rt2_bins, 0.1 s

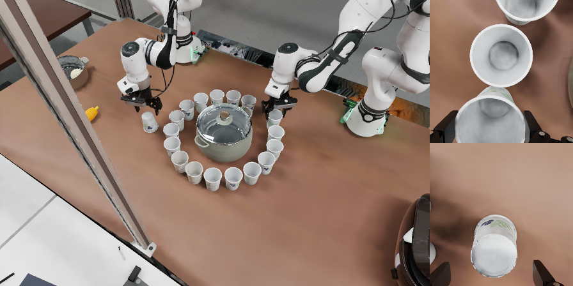R 517 -348 95, -2 -2 -100, 34 -94 1, 89. L 236 168 106, 2 4 -100, 67 -75 -1, 72. Camera 1142 422 1090, -51 -33 -80, -53 85 -1

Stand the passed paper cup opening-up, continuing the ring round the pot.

0 128 128 125 128 128 128 0 128 128 125 128 128 128 164
